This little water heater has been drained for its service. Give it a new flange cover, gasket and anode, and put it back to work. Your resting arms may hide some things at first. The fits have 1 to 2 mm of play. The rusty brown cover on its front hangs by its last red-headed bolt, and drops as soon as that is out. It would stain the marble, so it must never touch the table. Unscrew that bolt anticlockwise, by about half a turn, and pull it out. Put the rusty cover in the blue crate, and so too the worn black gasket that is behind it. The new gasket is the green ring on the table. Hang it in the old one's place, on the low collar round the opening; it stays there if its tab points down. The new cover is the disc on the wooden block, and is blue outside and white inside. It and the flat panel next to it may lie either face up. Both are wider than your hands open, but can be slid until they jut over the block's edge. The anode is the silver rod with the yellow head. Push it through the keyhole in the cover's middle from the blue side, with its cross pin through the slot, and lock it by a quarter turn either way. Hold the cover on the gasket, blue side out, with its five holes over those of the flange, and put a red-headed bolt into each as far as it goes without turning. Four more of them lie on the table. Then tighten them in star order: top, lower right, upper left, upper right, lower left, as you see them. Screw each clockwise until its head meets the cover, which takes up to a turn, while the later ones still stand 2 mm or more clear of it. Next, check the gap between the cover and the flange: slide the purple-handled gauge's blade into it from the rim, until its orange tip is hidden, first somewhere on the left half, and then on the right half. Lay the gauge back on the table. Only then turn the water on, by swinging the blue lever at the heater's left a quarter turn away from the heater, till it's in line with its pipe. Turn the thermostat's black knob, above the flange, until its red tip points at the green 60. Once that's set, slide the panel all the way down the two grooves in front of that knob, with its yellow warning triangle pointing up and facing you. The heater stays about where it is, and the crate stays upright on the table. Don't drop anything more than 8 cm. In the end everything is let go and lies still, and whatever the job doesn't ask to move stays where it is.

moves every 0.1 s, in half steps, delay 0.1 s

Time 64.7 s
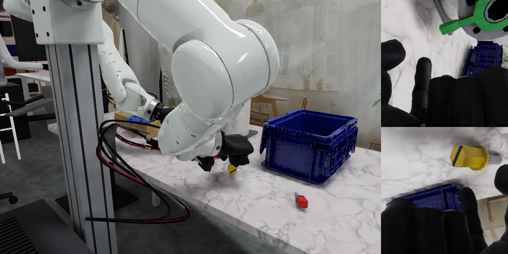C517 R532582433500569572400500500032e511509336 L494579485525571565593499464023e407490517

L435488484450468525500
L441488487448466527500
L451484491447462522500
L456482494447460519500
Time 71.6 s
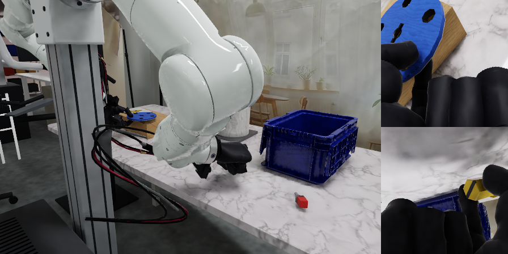C517 R532586431507569572400502507016e507513337 L438573522587500549500600500005e345483506

R478468529497464462490 L537466463510538502499
R475472535497458453490 L558472445514556503499
R475478535495456450490 L566474441517562503499
R478478535495456450490 L564476443517562503499
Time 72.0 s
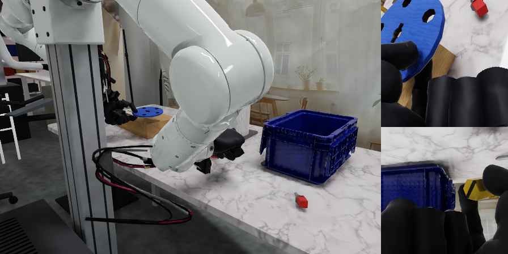C517 R528578437508568573407531481016e511511338 L446567514598498520500600509005e344481506

R478478535495454450490 L561478448517560503499
R478476535495454447490 L558480454518560505499
R479474533496454446490e521488513 L554486461521560505499
R478470535498454448490e521486511 L551490466521560505499
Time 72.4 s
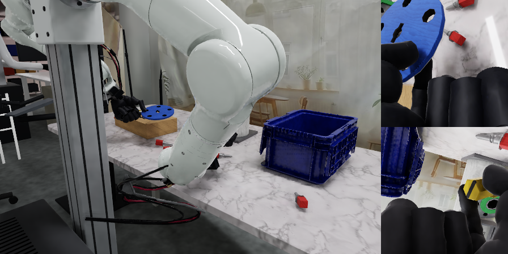C517 R522573445508567574436560453016e517509342 L458563502597502475503598521005e348483508

R478466529500456448490 L546496470522560506499
R476460530503456448490 L542496475525560507499
R474460527503456451490 L540498476525560507499e542526516
R472456526504458452490 L540500476524558508499e549526517
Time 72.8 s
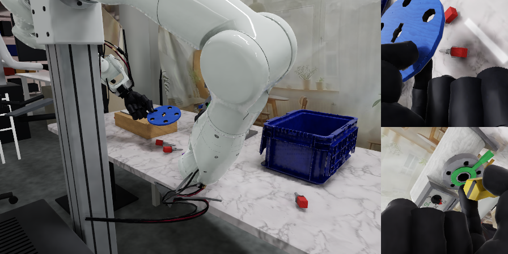C517 R515565451507563577480577439016e521505345 L467562495576514437511593534005e354486512

R469450523507458452490 L527500488513532505499
R465446521510458455490e514478500 L511498500503508500499
R462442521510456455490e513478499 L498502504
R464438523512456454490 L496502501
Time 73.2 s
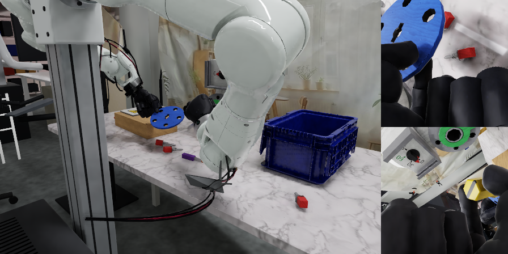C517 R507556455502558582527578444016e526500347 L471562493562521424516591539005e360489514

R468440524513458455490 L496504501
R468442524513458455490 L496504501
R465452524512458454490
R464456526512458451490
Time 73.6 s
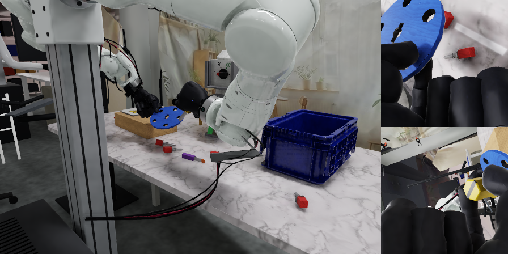C517 R499547459494553585566566464016e529495349 L471562493562521424516591539005e359489514

R461462528510456449490
R462466530510454449490
R461474531509454448490
R459480533509454445490
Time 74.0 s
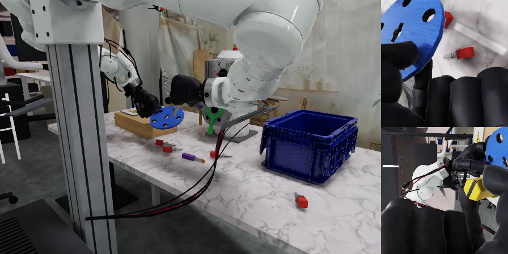C517 R491542463485552584592538493016e533493356 L471562493562521425516591539005e359489514

R459486533509456445490
R462490533508456446490
R461492531506456448490
R459496530506456445490
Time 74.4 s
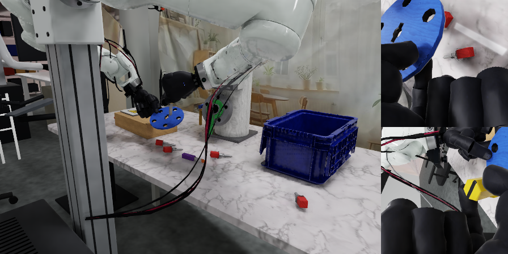C517 R483541469480556580597500525016e537491370 L471562493562521425516591539005e359489514

R458496528508458446490
R457496527506458448490
R474496516502474470490
R488496505500490492490
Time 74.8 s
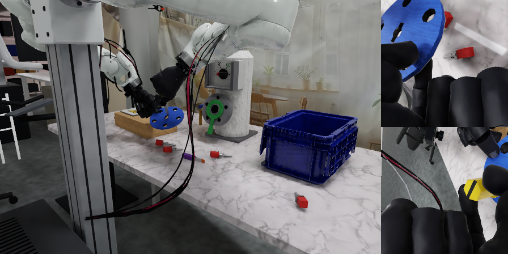C517 R475541474478561577580466549016e538487386 L471562493562521425516591539005e359489514

R504502499
hold
hold
hold
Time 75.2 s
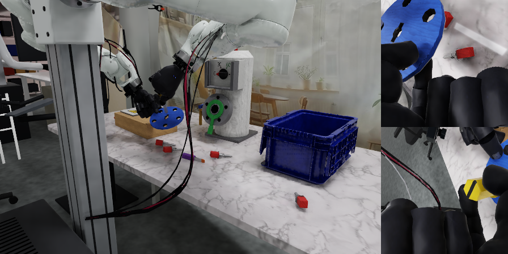C517 R475541475478561576578465551016e537487388 L471562493562521425516591539005e359489514

hold
R499506501
R498510504501500499490
R500512506
R500514503e503480509
R501516504501500499490e504476510
R506512503
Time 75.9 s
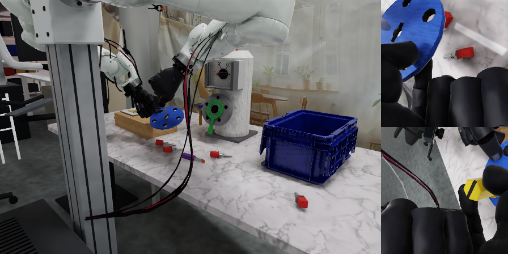C517 R475543476478561576578464551016e538486389 L471562493562521425516591539005e359489514

R503510503
R503510506
R503512506
R501514504e501486510
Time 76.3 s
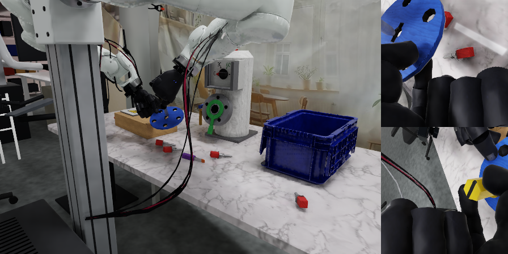C517 R475545477478560577577463551016e538484391 L471562493562521425516591539005e359489514

R501514504e501484513
R507516504 L503496497
R507510504 L503496497
R505512506 L501498499
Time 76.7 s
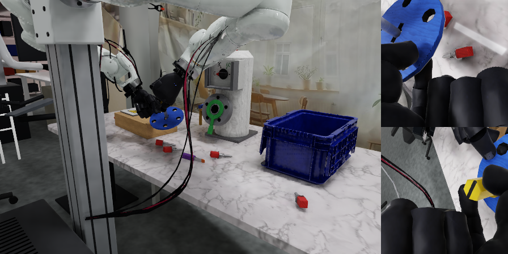C517 R475547477478561576577463551016e538483393 L471562493562522425516591539005e359489514

R504514507
R504514504
R504512504e500492508
R504514507e500492511
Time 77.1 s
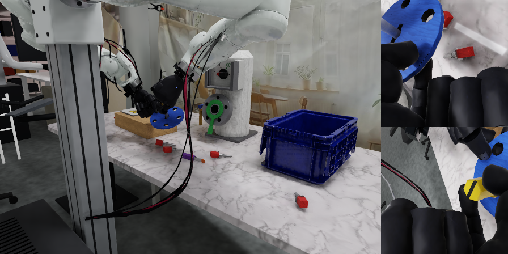C517 R476550478478560577578463551016e537483394 L471562493562521425516591539005e359489514

R505512506
R504512504
R503514506
R503514506
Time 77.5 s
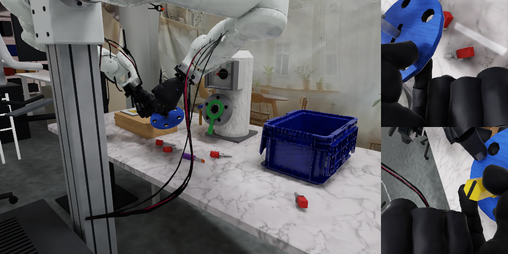C517 R476552479478560577577463551016e537482395 L471562493562521425516591539005e359489514

R504514504
R503514506
R503514506
R503512503
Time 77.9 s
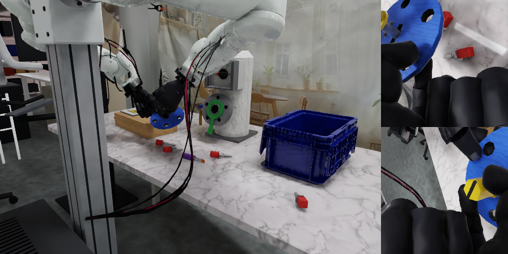C517 R477554480478560577577463551016e536483397 L471562493562521425516591539005e359489514

R503512503e498494507
R504514504e498494510
R504512504
R504510504
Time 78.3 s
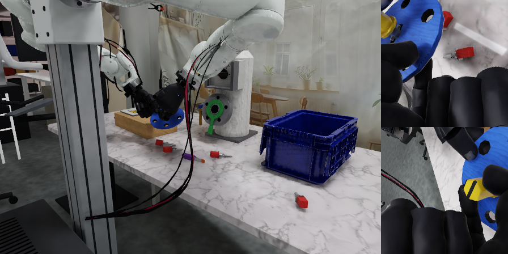C517 R477556481478560577578463551016e536483398 L471562493562521425516591539005e359489514

R501510504
R503510503
R503510503
R503510503
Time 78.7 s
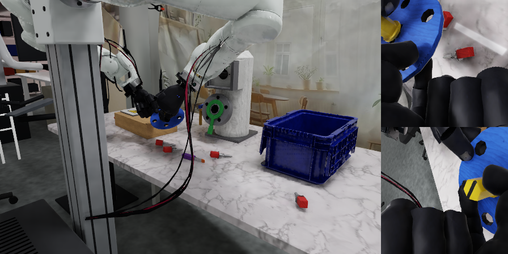C517 R478558482478560577577463551016e536484399 L471562493562521425516591539005e359489514

R503510503
R501506501
hold
hold
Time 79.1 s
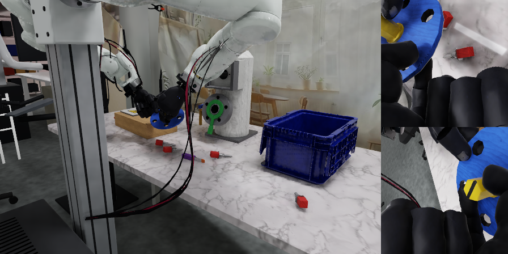C517 R478558482478560577577463551016e535484399 L471562493562521425516591539005e359489514

hold
R500500500
R500498500499500501490
R500498500504526513490
R500498500509552524490
R497500494512562530490
R496500493512562530490
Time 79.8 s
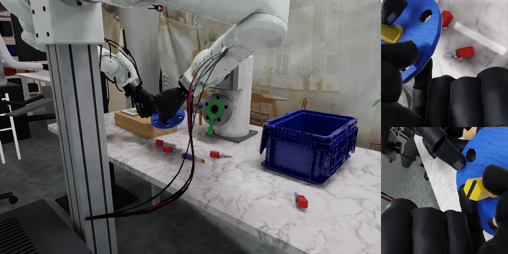C517 R478558483491555583591470529016e537488391 L471562493562522425516591539005e359489514

R496500493509562530490
R496500493509564530490
R496502493510564529490
R495502491510562529490
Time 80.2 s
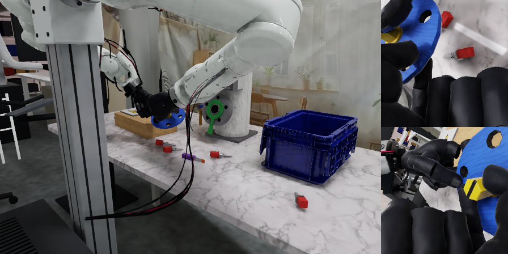C517 R478558483520549585598490483016e535495376 L471562493562521425516591539005e359489514

R493502493509562530490
R495502494510564531490
R495504494510564531490
R495504494509562530490
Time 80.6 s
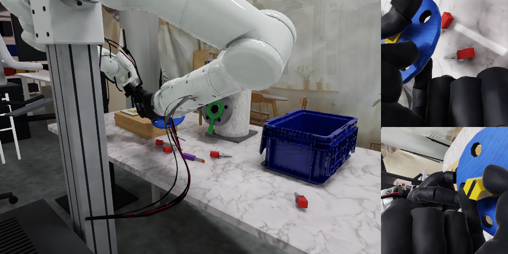C517 R478558483547549573580512441016e530505369 L471562493562521424516591539005e359489514

R495504494504536519490
R496504496501510507490e483520491
hold
hold
